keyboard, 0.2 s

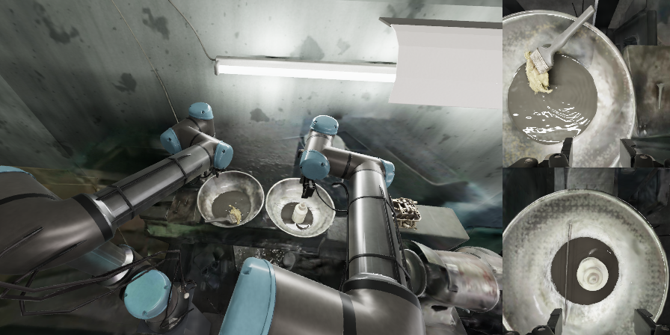R 224 649 495, 0 100 0, -6 0 -100, 69. L -156 672 590, 0 100 -1, -100 0 10, 48. Camera 847, 2 73 69, 100 -2 0

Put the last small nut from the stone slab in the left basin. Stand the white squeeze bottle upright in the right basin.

L> a1 r2 z3
